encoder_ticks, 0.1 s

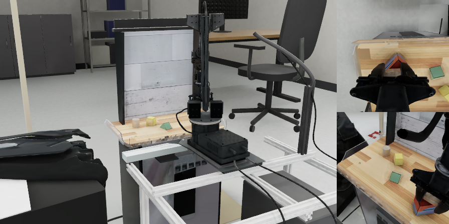R joints -30 0 42 1 47 -27, 204 -116 77, 0 -1 -100, 7 100 -1, 29. Camera -836 561 436, 85 -44 -29, -46 -89 -1
1709,2046,2529,2062,2579,1744,29

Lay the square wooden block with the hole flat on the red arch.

1707,2062,2525,2071,2577,1739,17
